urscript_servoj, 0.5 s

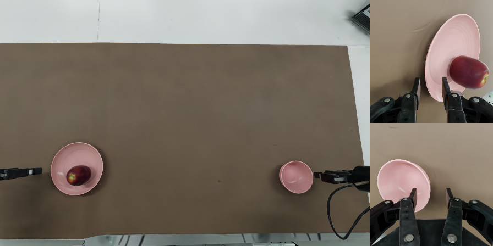R joints 1 -18 -21 -146 7 125 -27, 391 -499 93, -2 23 -97, 7 -97 -23, 47. L joints 6 0 26 -135 -37 106 51, 397 525 70, 5 -67 -74, 6 -74 67, 31. Camera 469 5 759, 15 -2 -99, 0 -100 2
servoj([0.0094, -0.3119, -0.3700, -2.5556, 0.1274, 2.1784, -0.4686]) # right
rq_move(119) # right
servoj([0.1040, 0.0012, 0.4516, -2.3568, -0.6491, 1.8544, 0.8938]) # left
rq_move(164) # left

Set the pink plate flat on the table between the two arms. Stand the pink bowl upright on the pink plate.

servoj([0.0181, -0.2916, -0.3596, -2.6198, 0.1451, 2.2686, -0.4795]) # right
rq_move(120) # right
servoj([0.0719, 0.0267, 0.4376, -2.4064, -0.6976, 1.9299, 0.9327]) # left
rq_move(162) # left
